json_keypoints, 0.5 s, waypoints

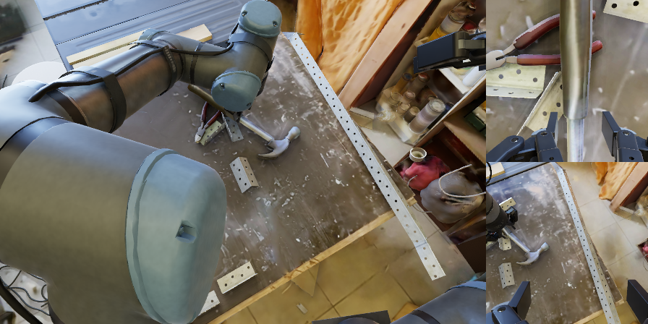R 369 -347 439, 49 -1 -87, -2 -100 -1, 87. L 582 -117 48, 5 5 -100, 73 -69 0, 44. Camera 91 -13 779, 43 -11 -90, -13 -99 6
{"right": {"points": [310.0, -346.1, 543.5, 370.1, -293.1, 439.4, 367.7, -400.5, 438.7]}, "left": {"points": [576.3, -123.1, 167.3, 605.6, -138.4, 47.6, 559.2, -94.8, 47.6]}}

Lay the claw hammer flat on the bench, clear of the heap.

{"right": {"points": [310.0, -346.1, 543.6, 370.1, -293.0, 439.4, 367.7, -400.6, 438.7]}, "left": {"points": [577.8, -121.2, 141.2, 604.9, -134.8, 21.4, 561.9, -94.3, 21.6]}}
